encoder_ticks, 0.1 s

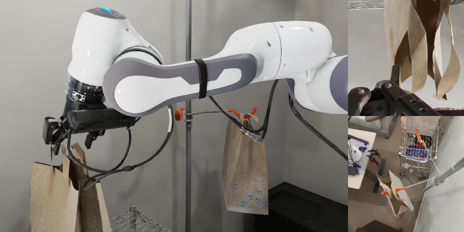R joints 26 18 18 -80 -29 121 52, 619 441 414, 54 4 -84, -2 100 3, 75. Camera 59 635 580, 70 -70 -16, -71 -71 0
2347,2250,2248,1135,1714,3423,2641,75

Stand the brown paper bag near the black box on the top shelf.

2351,2202,2253,1127,1732,3383,2633,87
